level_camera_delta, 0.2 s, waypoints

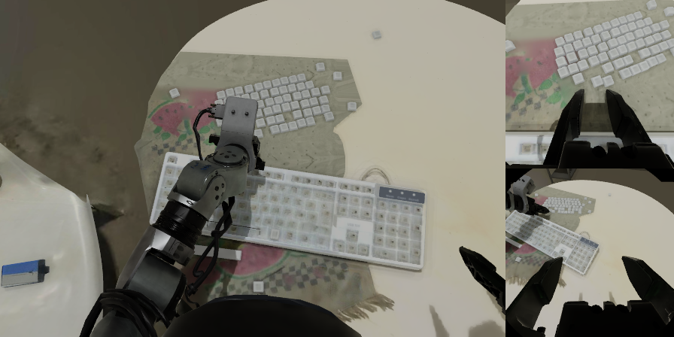R 294 509 116, -29 61 74, 94 4 33, 82. L -16 674 335, 13 73 68, 98 -1 -18, 29. Camera 699, 0 92 38, 100 0 0

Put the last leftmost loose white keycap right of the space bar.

R500500500 L504495501502502500501
